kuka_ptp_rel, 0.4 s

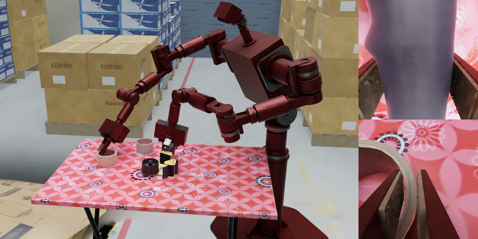R joints 10 95 -1 -24 75 29 10, 716 -110 52, 64 29 -71, 41 -91 0, 9. L joints -11 102 -2 -65 -70 76 -131, 431 -5 42, 9 -18 -98, 79 -59 18, 42. Camera 991 1675 845, -32 -88 -34, -94 34 0

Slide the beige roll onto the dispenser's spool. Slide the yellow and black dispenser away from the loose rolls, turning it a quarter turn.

R: PTP_REL {A1 1.36, A2 -1.11, A3 -0.31, A4 -2.55, A5 0.55, A6 1.25, A7 0.26}
R: GRIP(0.0)
L: PTP_REL {A1 -0.27, A2 -2.12, A3 0.22, A4 -3.10, A5 -2.31, A6 0.02, A7 10.25}
L: GRIP(0.0)
